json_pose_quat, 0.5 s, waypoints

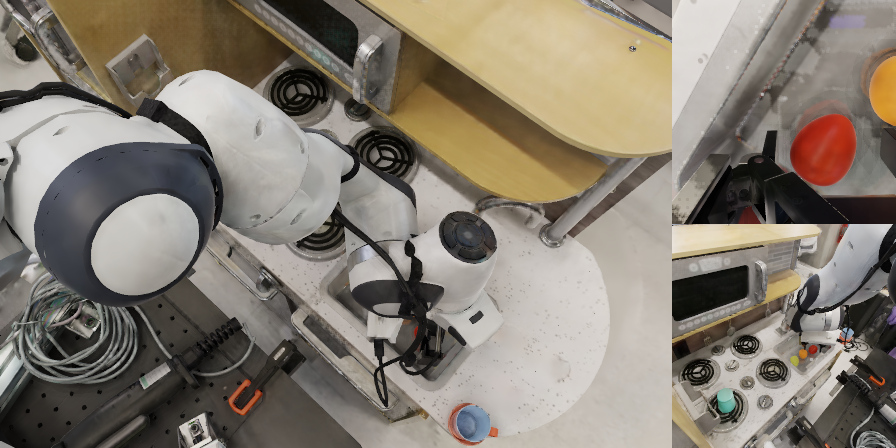R 557 -226 24, -11 -9 -99, 78 61 -14, 70. Camera 332 -240 960, 26 26 -93, 70 -71 0
{"arm": {"position": [0.557, -0.226, 0.024], "rotation": [0.031, -0.440, -0.895, 0.063], "gripper": 0.070}}

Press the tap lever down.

{"arm": {"position": [0.557, -0.226, 0.023], "rotation": [0.035, -0.440, -0.895, 0.061]}}
